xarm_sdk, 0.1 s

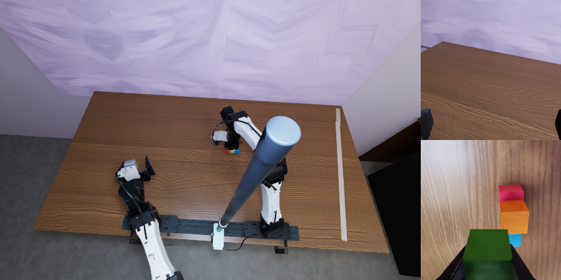R 378 -79 96, 0 0 -100, 100 -6 0, 25. L 223 336 206, 95 29 -11, 29 -95 7, 96. Camera -100 18 1009, 49 1 -87, 5 -100 2
right.set_servo_cartesian([378.1, -79.4, 96.2, 179.9, -0.1, 86.7])
right.set_gripper_position(218)
left.set_servo_cartesian([222.6, 335.8, 206.1, 148.9, -82.4, 48.0])
left.set_gripper_position(849)

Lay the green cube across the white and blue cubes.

right.set_servo_cartesian([384.5, -97.9, 100.2, 180.6, 0.3, 89.1])
right.set_gripper_position(0)
left.set_servo_cartesian([222.6, 335.8, 205.9, 148.9, -82.3, 48.0])
left.set_gripper_position(850)
